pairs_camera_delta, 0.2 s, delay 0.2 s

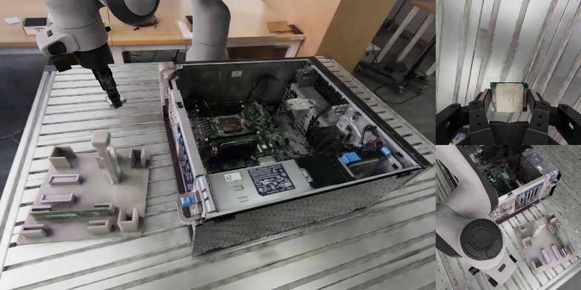R -285 -134 610, -2 60 80, -54 -68 49, 51. Camera 466, 12 -66 -74

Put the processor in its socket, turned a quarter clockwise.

position x=+2 y=-21 z=-36 rotation rx=+2.7 ry=+7.5 rz=+6.9 grip=-40
